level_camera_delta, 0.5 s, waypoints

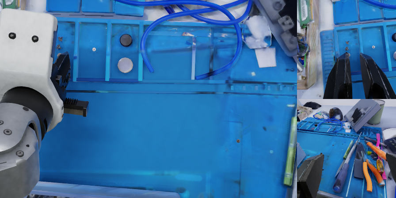R 208 363 -190, -24 28 93, 97 4 24, 80. L -114 456 55, 6 81 58, 99 1 -13, 13. Camera 497, -2 100 1, 100 2 0

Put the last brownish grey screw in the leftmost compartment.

L625502441490535502499
